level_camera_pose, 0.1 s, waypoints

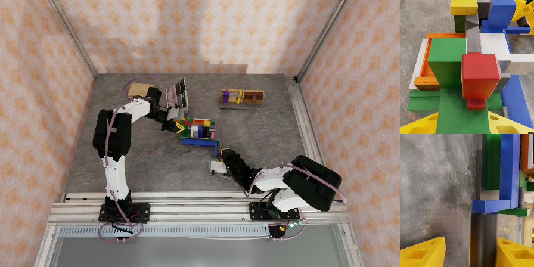R 114 918 401, -33 57 75, 3 -79 62, 39. L -72 862 534, 84 54 -8, -9 0 -100, 28. Camera 953, 1 87 49, 100 -1 0
R529729350467557575503421562039 L482716383584554492491500400028

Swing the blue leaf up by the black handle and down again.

R530727348464556575505421561038 L482716383584554492490500400000
